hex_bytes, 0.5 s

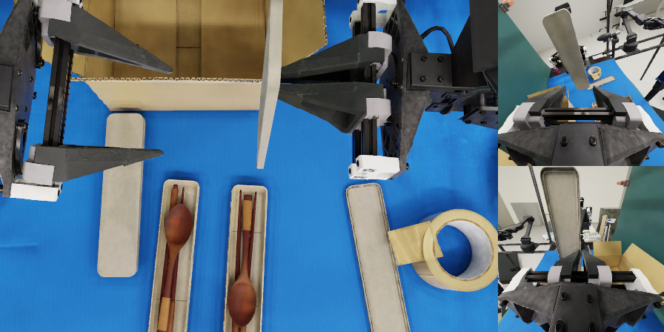R 34 359 149, -100 1 5, 5 0 100, 2. L -69 344 120, 95 30 -5, -13 26 -96, 60. Camera 681, 2 98 21, 100 -2 0

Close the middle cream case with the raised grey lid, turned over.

7FA80A8057FC7FA7FCFFF88D7B78DB85B9E2647002
